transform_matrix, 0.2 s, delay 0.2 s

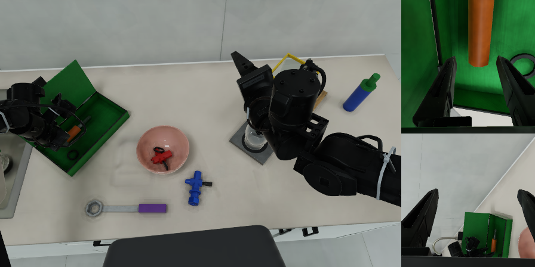R 427 -114 333, 95 19 -25, -17 -36 -92, 76. L 482 380 40, 28 4 -96, -62 -75 -21, 42. Camera 98 -2 722, 47 -4 -88, -9 -100 0
right matrix: 0.264 -0.171 0.949 0.427 -0.915 -0.356 0.191 -0.114 0.305 -0.919 -0.250 0.333; gripper: 0.076
left matrix: 0.730 -0.625 0.276 0.482 -0.659 -0.751 0.045 0.380 0.179 -0.215 -0.960 0.040; gripper: 0.042

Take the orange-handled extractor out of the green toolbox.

right matrix: 0.263 -0.170 0.950 0.427 -0.915 -0.356 0.190 -0.114 0.306 -0.919 -0.249 0.334; gripper: 0.077
left matrix: 0.725 -0.631 0.276 0.486 -0.667 -0.744 0.050 0.379 0.174 -0.220 -0.960 0.021; gripper: 0.037
